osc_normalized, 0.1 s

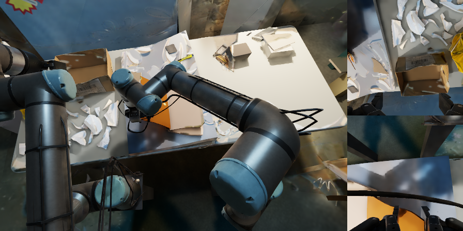R 320 189 186, -10 -10 -99, -3 99 -9, 38. L 408 473 478, 49 -1 -87, 0 100 -1, 88. Camera -32 53 1023, 40 -1 -92, -5 -100 -2

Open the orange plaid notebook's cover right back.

[-0.009, 0.025, -0.093, -0.086, -0.009, 0.005, -0.15, 0.000, 0.000, 0.000, 0.000, 0.000, 0.000, -1.00]
